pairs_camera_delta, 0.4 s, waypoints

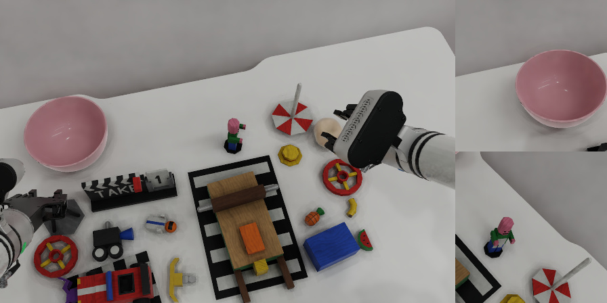R 175 -40 751, -33 -22 92, 49 -87 -3, 34. L -282 71 719, -7 -20 98, 100 1 7, 32. Camera 804, 0 -46 -89

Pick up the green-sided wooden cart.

R: position x=-43 y=+37 z=-3 rotation rx=-13.5 ry=+2.1 rz=-22.2 grip=-1 | L: position x=-2 y=+43 z=-4 rotation rx=-18.7 ry=+1.7 rz=+1.7 grip=-1
